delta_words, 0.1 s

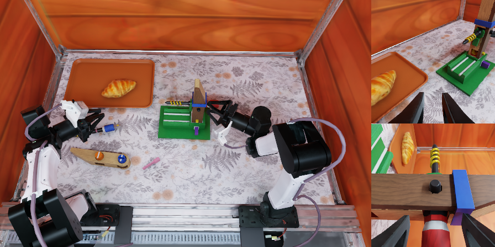R 110 799 496, -87 3 49, -3 -100 1, 53. L -263 746 434, 72 25 65, 67 0 -74, 16. Camera 957, 2 88 48, 100 -3 0

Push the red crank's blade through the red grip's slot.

R right 6 away 9 tipnear 1 cw 3 open 1 L right 0 close 1
